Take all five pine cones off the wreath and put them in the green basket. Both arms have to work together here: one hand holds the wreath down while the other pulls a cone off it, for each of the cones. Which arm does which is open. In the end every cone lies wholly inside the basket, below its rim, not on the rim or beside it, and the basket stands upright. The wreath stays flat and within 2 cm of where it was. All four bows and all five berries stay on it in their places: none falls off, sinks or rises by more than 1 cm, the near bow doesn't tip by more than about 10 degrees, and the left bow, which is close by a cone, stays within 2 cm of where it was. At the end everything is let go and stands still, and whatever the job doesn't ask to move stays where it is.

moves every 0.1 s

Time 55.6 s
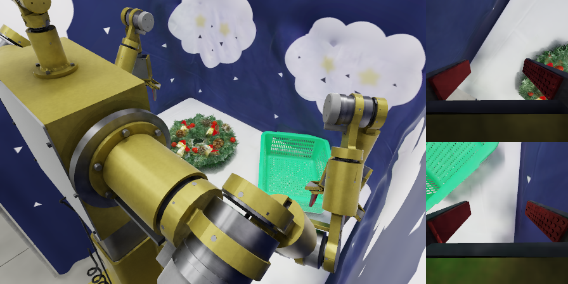C541 R580666367499600501573501432085e559636326 L425663515500600502600500495084e411633469

R496499505501499500500 L507501498500504499460
R494498509 L513501496501508498460
R486496521503497500500 L526502491502516497460
R478494531505494500500e498497511 L538503486502523495460
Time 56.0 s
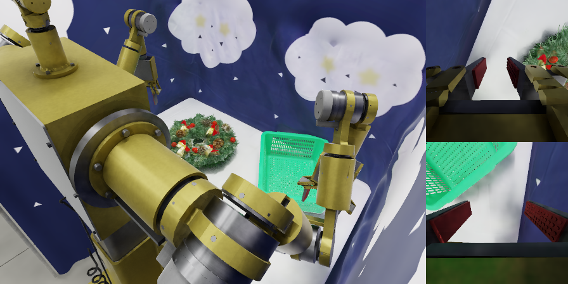C541 R574665374498600504576504435084e557636330 L434664512505600503597496476030e412634467

R472492540506493500500e497496515 L543503484501527495464
R468492545506491499500 L546504483502528495478e496504502
R465491548507491500500 L547504483502528494500e492506506
R465491548507491500500 L545504484502529494500
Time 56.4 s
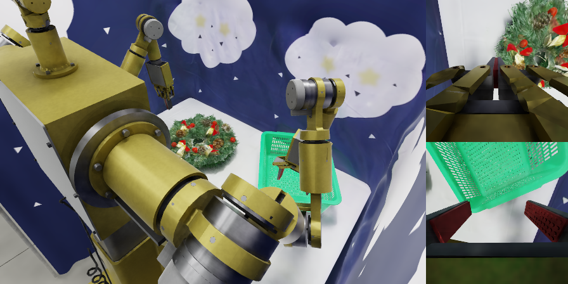C541 R561662391497599512583509445084e553634337 L453665505514599502580490441000e411635466

R466493548507492500500 L545504484502528494500
R466494548507492500500e493492517 L546504483502528495500
R466496548507491500500e495492515 L543503484502526495500e492496521
R466498548507491500500 L541503486502525495500e490494526
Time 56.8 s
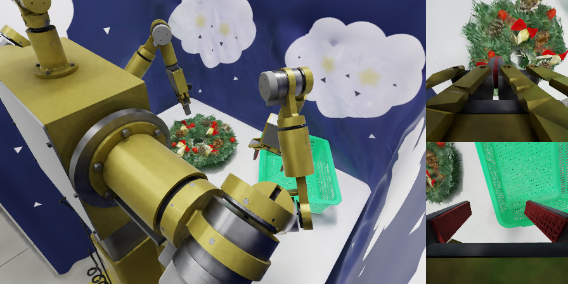C541 R543660415494597523590515460084e548631346 L475667497523597495542486410000e411634470

R466500548507492500474 L526503492502518497500
R466501547506491500474 L516501495502510498500
R466504547506491500481e499490512 L508500498501505499500e493497514
R467506548507492500500e502489510 Le490497517
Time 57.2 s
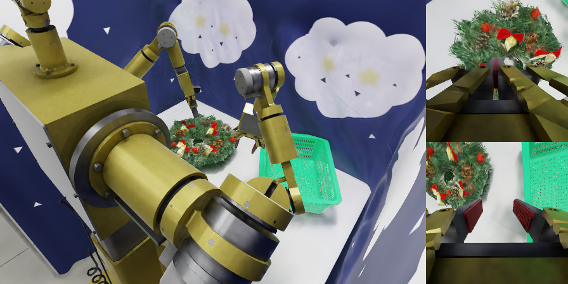C541 R526661437489594532595520475054e544628353 L482668494525597493528486405000e409632475

R469508547507492500505 L498500503
R467510546507492500500
R471509541506493500500
R476508535504494499500e502485511 Le492498512
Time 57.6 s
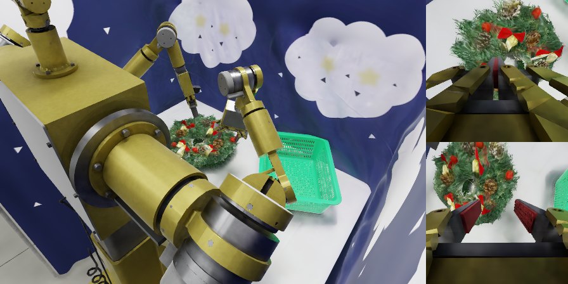C541 R511666455484591538597522488057e540626358 L482668494525597493528486405000e408631477

R485506524503496499500e509485506 Le490497515
R495503513502498499500 L498500502
R500500507
R502499502
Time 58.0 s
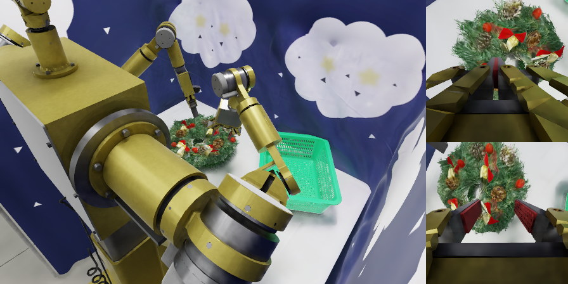C541 R508668460483590539597522492057e541622360 L482668495525597494528487405000e406631480

R503498501
R503498501
R503499501
R503499501
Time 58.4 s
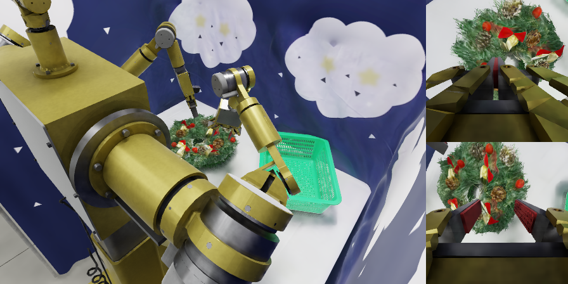C541 R508668460483590539597522492057e541622360 L481668495525597494528487405000e406631480

R502499500
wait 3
R499505504 L503507501
R499511507 L505513501
R497521513 L508527501
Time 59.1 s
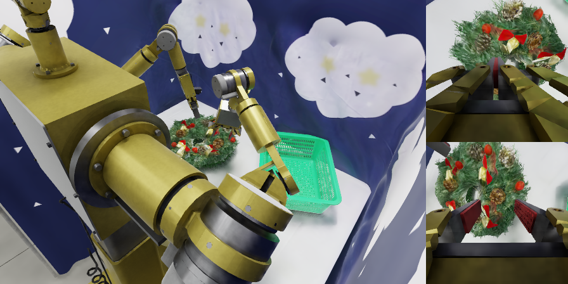C541 R508669462483590540597522492057e541622361 L483670495526596494528486405000e405631480

R495529518500501501500e497497504 L512539501
R495525514e498496504 L509535500e490506502
R498519510 L506528500e491503505
R497517508 L502519502
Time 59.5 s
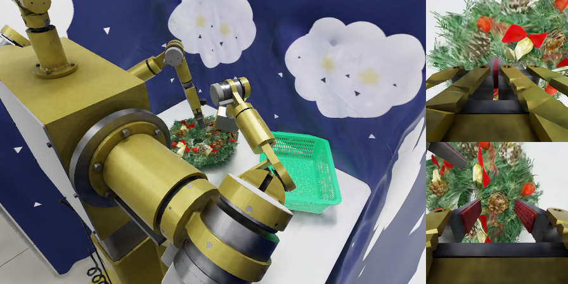C541 R507680469483590540597523491057e539621362 L488684496526596494529487405000e402634480

R497516507 L500512500
R497514506 L500509500
R498512505 L500509500
R499506502500500500493 L500505500
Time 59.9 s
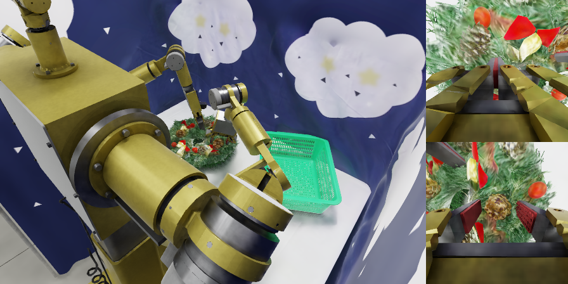C541 R506686471483590540597522491056e536622363 L488688496526596494529486405000e401635480

R499501500500500500493
R500500500500500500487
R500500500500500500487
R500500500500500500487
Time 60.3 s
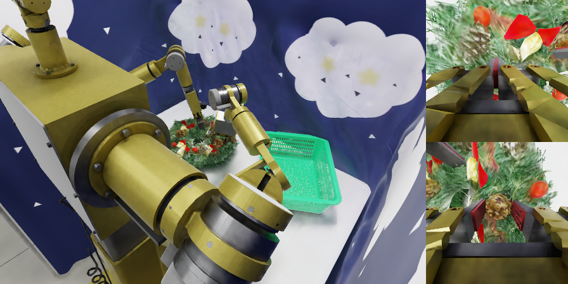C541 R505686471483590540597523491041e536622363 L488689496526596494529486405000e401635480

R500500500500500500487
R500500500500500500493
R500500500500500500493
R500500500500500500493
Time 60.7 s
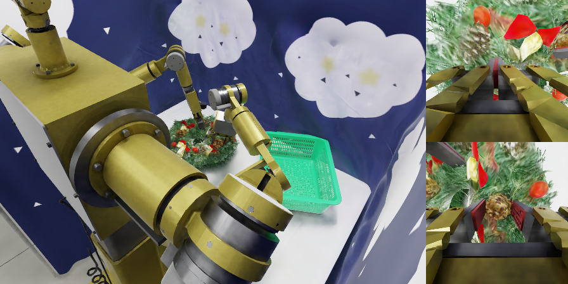C541 R505687471483590540597523491041e536622363 L488689496526596494528486405000e401635480

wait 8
L500501500
hold
hold
L500501500
hold
hold
hold
hold
hold
hold
R500494500
R501489500
R502486498
R503482497
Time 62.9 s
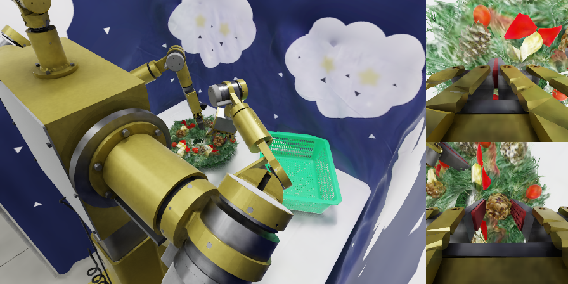C541 R506682471483590540597522491041e538620363 L488689496526596494528486405000e401635480

R508472494
R512463490e519485499
R522464488499502499490e522483498 L500501500
R532468487499504497490
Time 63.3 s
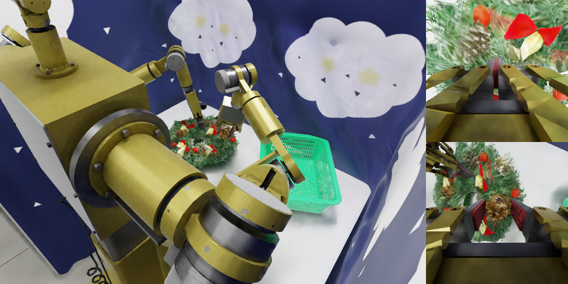C541 R511669467484591539597521490041e543616363 L488689496526596494528486405000e401635480

R539481488498506496490
R546494487496507495490
R554497485495509494490
R560498484495510494490
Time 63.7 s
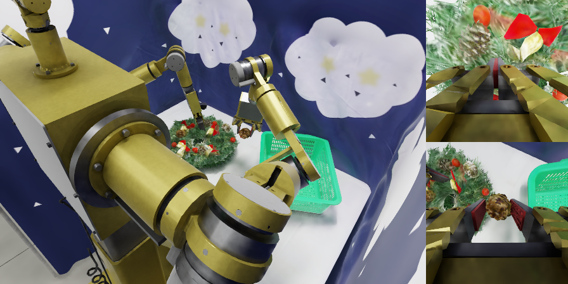C541 R534664460496594535596512476041e551610361 L488689496526596494528486405000e401635480

R562500484495510494490
R562501483495510494490
R561502481495510494490
R561504480495510494490
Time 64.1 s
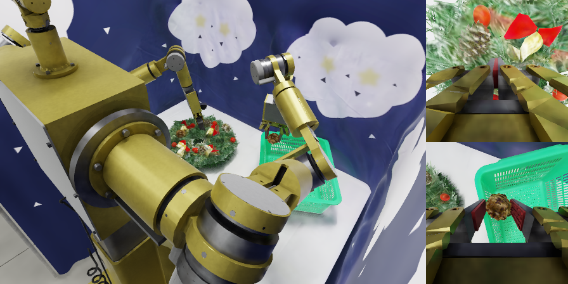C541 R561665452510596527592501461041e558606358 L488689496526596494528486405000e401635480

R554505482495508494490
R547505484496507495490
R531503490498505497490
R518502493499503498490
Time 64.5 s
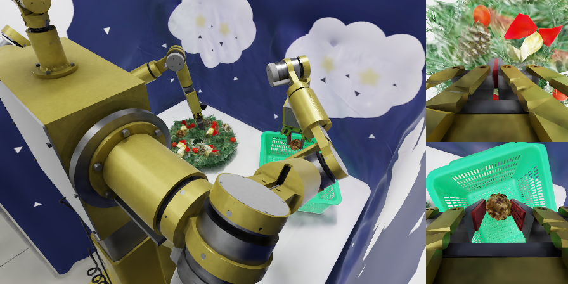C541 R577667447518596521588494453041e561603356 L488689496526596494528486405000e401635480

R508501497
R502500499
hold
hold
R501506501
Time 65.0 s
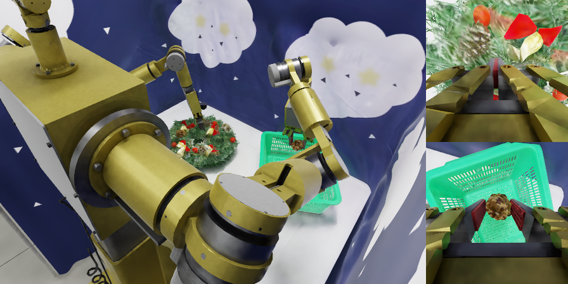C541 R579667446519596521588493452041e561604356 L488689496526596494528486405000e401635480

R502512502
R502526503
R503537504
R503543504
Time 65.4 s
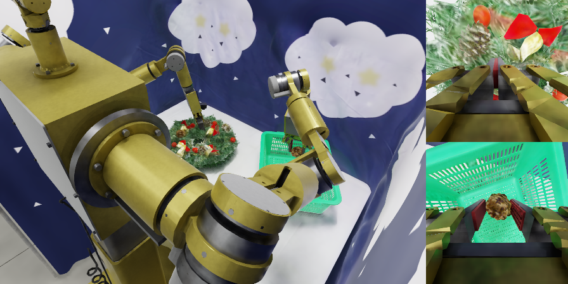C541 R581679448519596521587493452041e560607355 L488689496526596494528486405000e401635480

R504547504
R503538503
R502528502
R501519502499500501516
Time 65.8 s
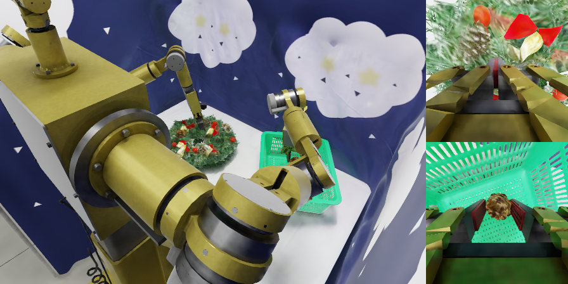C541 R583694450519596521587493452041e557611356 L488689496526596494528486405000e401635480

R500513501499500501516
R501506500500500500513
hold
hold
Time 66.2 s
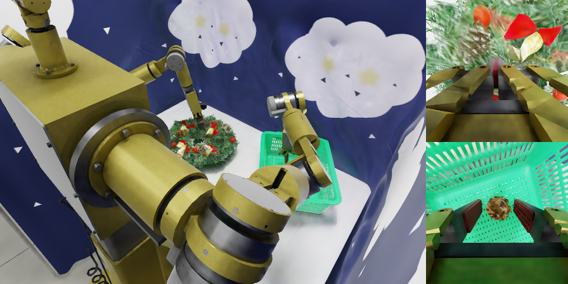C541 R583696450519596520588493452054e556611357 L488689496526596494528486405000e401635480

hold
L500501500
R499494499
R498487499
R497471497
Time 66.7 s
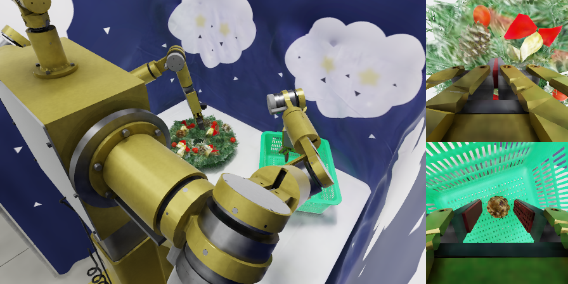C541 R582694450519596520588493453054e556611357 L488689496526596494528486405000e401635480

R495457495
R494448495
R495444494
R488453501502499501500
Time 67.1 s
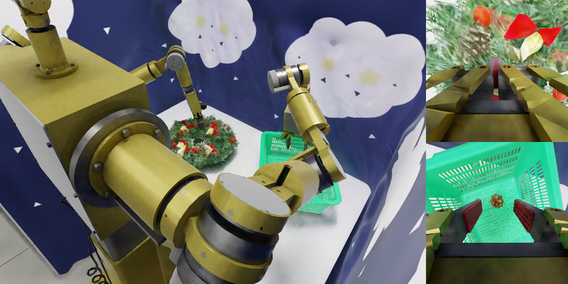C541 R579671447519596520588493453054e560605356 L488689496526596494528486405000e401635480

R482464507504498501500
R470479515507497503500e495507502
R459491523509496505500
R450497529510494506500
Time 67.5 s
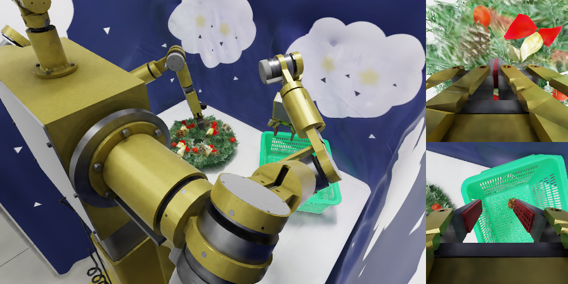C541 R567663453513595530590502456054e559606357 L489689496526596494528486405000e401635480

R446498532511493506500
R444500532512494507500 L499500500
R443502532512494507500
R445507531511494506500
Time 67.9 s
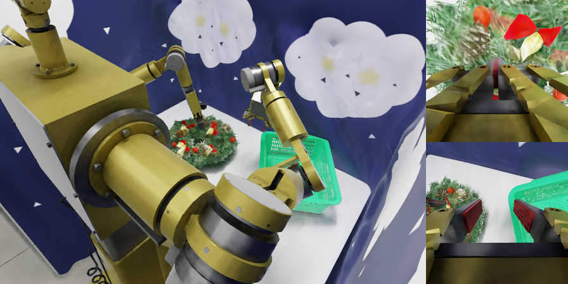C541 R543662467500588547592518466054e553615357 L489689496526596494528486405000e401635480

R444510531511494506500
R451513527509495505500
R458515523508495505500
R471511515505497503500
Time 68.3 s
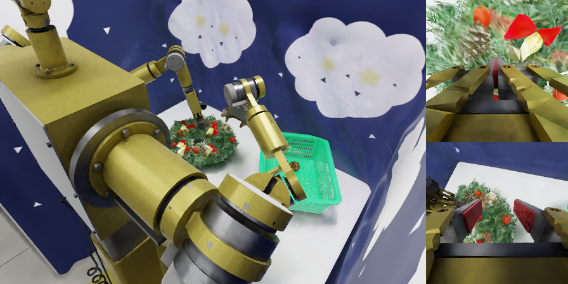C541 R520667480488579560593531478054e544624357 L489689496526596494528486405000e401635480

R483508508502499502500
R492503504
R498501500
L500501500
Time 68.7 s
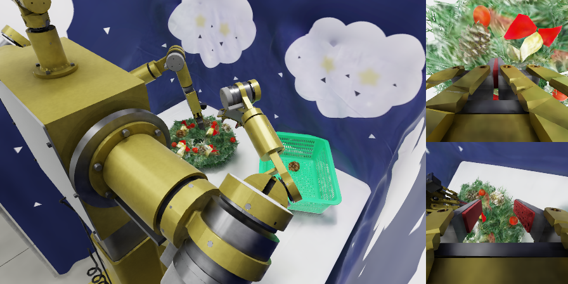C541 R517668482487578561592532479054e542625358 L489689496526596494528486405000e401635480

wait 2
R499504504
R498509507
R496519513
R494526519
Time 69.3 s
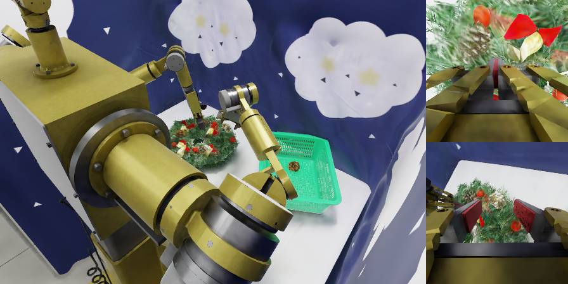C541 R516674487487578561592532479054e539624359 L489689496526596494528486405000e401635480

R494523517
R496519514
R498514510
R498510507
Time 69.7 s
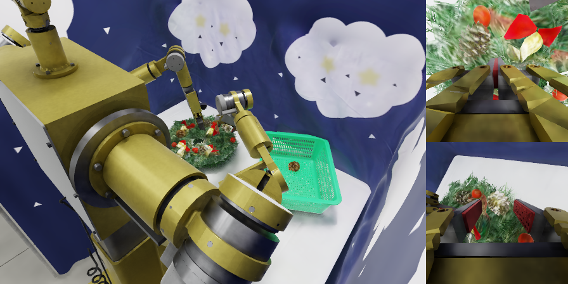C541 R514682492487578561592532479054e535623363 L489689496526596494528486405000e401635480

R498509507
R498507506
R499503503500499500493e503495502
R499501501500499500493e504496501
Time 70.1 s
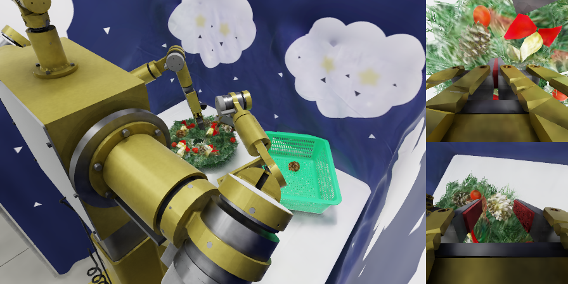C541 R513684494486578561592532480054e534621364 L489689496526596494528486405000e401635480

R501500500500500499487
R500500500500500500487
R500500500500500500487
R501499500500500500487
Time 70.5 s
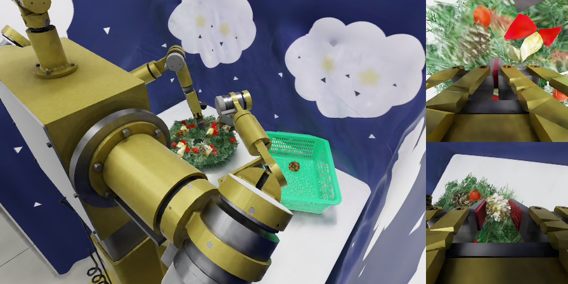C541 R514684494486578561593532480036e534621365 L489689496526596494528486405000e401635480

R500500500500500500487
R500500500500500500493
R500500500500500500493
R500500500500500500493
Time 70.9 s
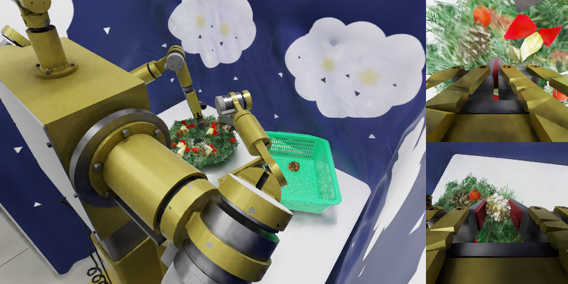C541 R514684494486578561593532480035e534621365 L489689496526596494528486405000e401635480

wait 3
R501495500
R501489499
R502485498
R504483497
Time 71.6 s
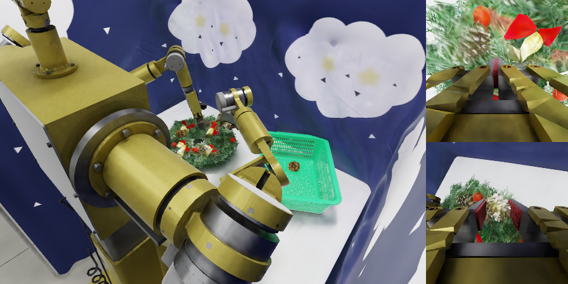C541 R514681493487578561593531480035e535620365 L489689496526596494528486405000e401635480

R509473492
R513464488
R519467481498503500490
R523474473495505499490
